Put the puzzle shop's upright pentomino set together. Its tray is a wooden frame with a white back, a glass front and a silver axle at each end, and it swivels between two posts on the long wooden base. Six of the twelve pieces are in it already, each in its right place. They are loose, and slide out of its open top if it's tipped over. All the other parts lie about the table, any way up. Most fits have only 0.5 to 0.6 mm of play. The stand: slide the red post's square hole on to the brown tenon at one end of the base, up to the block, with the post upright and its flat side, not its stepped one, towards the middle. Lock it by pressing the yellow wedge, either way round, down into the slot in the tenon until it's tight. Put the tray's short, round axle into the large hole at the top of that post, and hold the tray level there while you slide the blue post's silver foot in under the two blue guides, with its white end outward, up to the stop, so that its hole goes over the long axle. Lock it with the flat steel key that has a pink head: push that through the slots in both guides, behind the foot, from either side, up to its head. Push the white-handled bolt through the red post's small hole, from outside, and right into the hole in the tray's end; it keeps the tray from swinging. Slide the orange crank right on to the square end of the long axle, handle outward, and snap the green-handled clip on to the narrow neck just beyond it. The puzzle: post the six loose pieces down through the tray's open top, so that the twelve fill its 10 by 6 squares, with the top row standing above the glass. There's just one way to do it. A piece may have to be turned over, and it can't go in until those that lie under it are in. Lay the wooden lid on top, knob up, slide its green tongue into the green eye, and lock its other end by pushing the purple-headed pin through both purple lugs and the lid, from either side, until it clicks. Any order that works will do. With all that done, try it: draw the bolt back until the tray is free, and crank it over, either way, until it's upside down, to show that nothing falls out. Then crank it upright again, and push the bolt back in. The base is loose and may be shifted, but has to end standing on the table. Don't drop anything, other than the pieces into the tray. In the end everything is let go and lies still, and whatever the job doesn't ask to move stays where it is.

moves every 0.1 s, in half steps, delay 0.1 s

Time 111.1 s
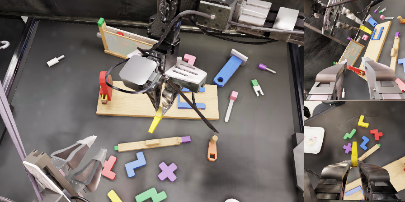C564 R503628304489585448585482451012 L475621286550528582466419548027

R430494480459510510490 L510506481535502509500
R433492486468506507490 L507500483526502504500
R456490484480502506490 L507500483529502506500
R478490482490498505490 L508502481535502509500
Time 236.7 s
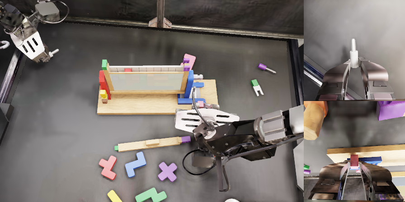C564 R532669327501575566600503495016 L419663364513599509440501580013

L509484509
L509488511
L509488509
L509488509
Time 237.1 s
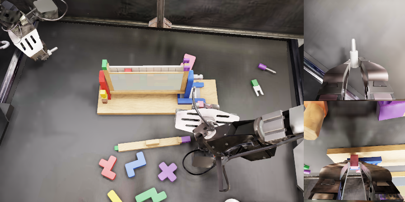C564 R532669327501575566600503495016 L419663364513599509440501580013

L507492507
L504496504
L504498504
hold
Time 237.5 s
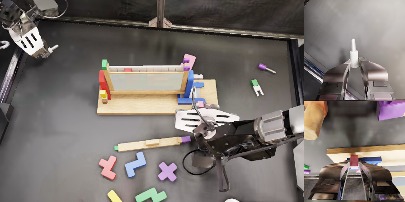C564 R532669327501575566600503495016 L420661365514599510440500580013

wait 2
L515498485492512497490
L529498469483526493490
L542496456477534492490
L548496450475536492490
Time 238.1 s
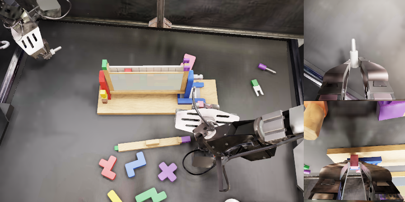C564 R532669327501575566600503495016 L423661362517598504448506586012

L549498445473536492490
L551498445473536492490
L553496443473536492490
L553496443473538492490
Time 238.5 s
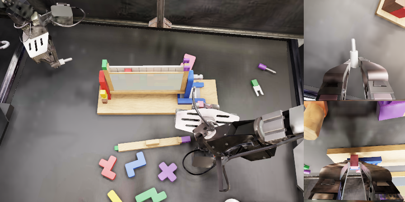C564 R532669327501575566600503495016 L432660354520597485469521593012

L551496443473538490490
L549496443473538490490
L545496446473536492490
L542496452475532494490
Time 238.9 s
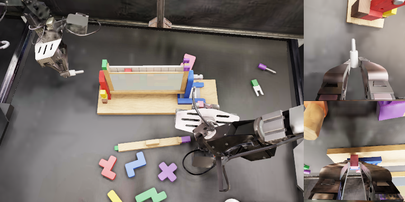C564 R532669327501575566600503495016 L442659344519591464495537593012

L533496461481526494490
L528496473486518495490
L525496482490514497490
L523498486492510497490
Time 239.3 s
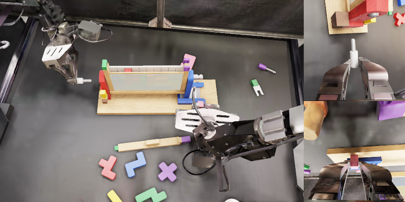C564 R532669327501575566600503495016 L447658339517588455505544589012

L521498486494508497490
L519498488494508497490
L517498488494510497490
L517498488492508497490
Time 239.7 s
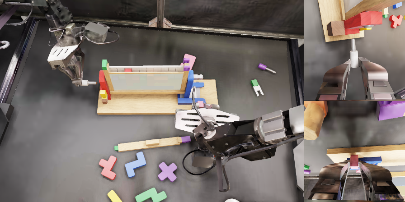C564 R532669327501575566600503495016 L450658338516586452510547588012

L515498489494508497490
L509498491496506498490
L505498494
L502498496
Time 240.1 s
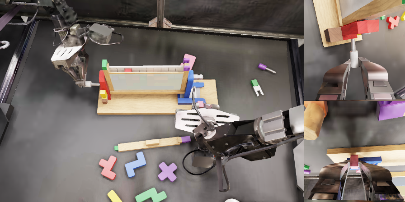C564 R532669327501575566600503495016 L452658337515585450513548587012

L499498494
L499498494
L499498494
L499500494
hold
